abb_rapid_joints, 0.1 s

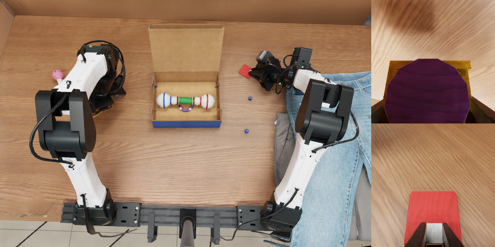R joints -11 136 87 -14 -50 -56, 516 -228 18, 45 68 -58, 84 -55 0, 13. L joints 1 119 87 -72 -29 51, 334 331 86, -21 48 -85, -83 -55 -11, 54. Camera -8 6 910, 33 1 -94, 3 -100 0
T_ROB_R: MoveAbsJ [-10.9,136.1,87.1,-13.5,-49.5,-55.8], vmax, fine, tool0;
T_ROB_R: g_MoveTo 13.1;
T_ROB_L: MoveAbsJ [0.6,118.8,86.8,-72.0,-29.0,51.3], vmax, fine, tool0;
T_ROB_L: g_MoveTo 53.8;

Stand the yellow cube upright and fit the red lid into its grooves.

T_ROB_R: g_MoveTo 5.8;
T_ROB_L: MoveAbsJ [-2.6,108.2,75.9,-66.0,-20.2,42.2], vmax, fine, tool0;
T_ROB_L: g_MoveTo 46.8;
